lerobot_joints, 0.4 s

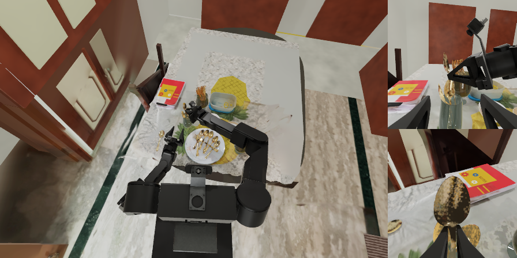R joints -64 16 86 -68 -66 -2 11, 598 72 183, 58 71 -39, 78 -62 4, 9. L joints 5 -21 -34 103 24 20 10, 454 116 196, 94 -26 23, -28 -96 8, 56. Camera -132 13 1248, 49 1 -87, 4 -100 1
{"right_j1.pos": -63.6, "right_j2.pos": 15.5, "right_j3.pos": 85.5, "right_j4.pos": -68.0, "right_j5.pos": -65.5, "right_j6.pos": -2.3, "right_j7.pos": 10.9, "right_grip.pos": 9, "left_j1.pos": 4.9, "left_j2.pos": -21.2, "left_j3.pos": -33.9, "left_j4.pos": 102.9, "left_j5.pos": 23.6, "left_j6.pos": 20.1, "left_j7.pos": 10.1, "left_grip.pos": 56}

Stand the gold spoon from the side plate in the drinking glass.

{"right_j1.pos": -60.4, "right_j2.pos": 14.8, "right_j3.pos": 85.3, "right_j4.pos": -64.6, "right_j5.pos": -63.9, "right_j6.pos": -1.8, "right_j7.pos": 8.9, "right_grip.pos": 0, "left_j1.pos": 4.9, "left_j2.pos": -21.2, "left_j3.pos": -33.9, "left_j4.pos": 102.9, "left_j5.pos": 23.6, "left_j6.pos": 20.1, "left_j7.pos": 10.1, "left_grip.pos": 56}
